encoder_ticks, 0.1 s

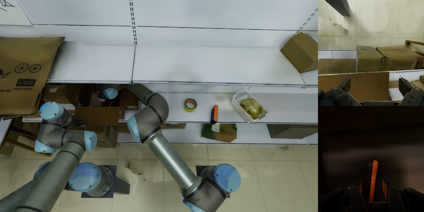R joints 130 -11 32 -109 -89 46, 578 367 58, -3 0 -100, 9 100 0, 42. L joints 86 -121 151 -132 -81 -3, 279 463 305, 20 15 -97, -3 99 15, 88. Camera -80 9 1193, 48 -2 -87, 0 -100 2
3529,1917,2407,812,1031,2573,42,3029,669,3767,550,1125,2014,88

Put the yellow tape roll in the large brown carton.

3548,1910,2418,747,937,2450,42,3029,669,3767,550,1125,2014,88
